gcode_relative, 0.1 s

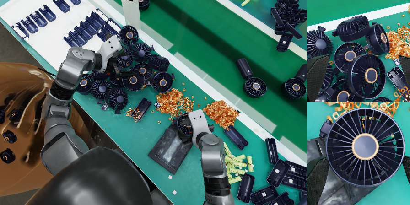R 304 -14 44, 24 48 -84, 88 -47 -1, 81. L 295 276 165, 73 -33 -60, -37 -93 6, 82. Camera 117 -10 708, 23 23 -95, 70 -72 0

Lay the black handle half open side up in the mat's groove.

T1 G91 G1 X-1.6 Y-4.9 Z4.5 A0.0 B-0.3 C0.0 S82.2
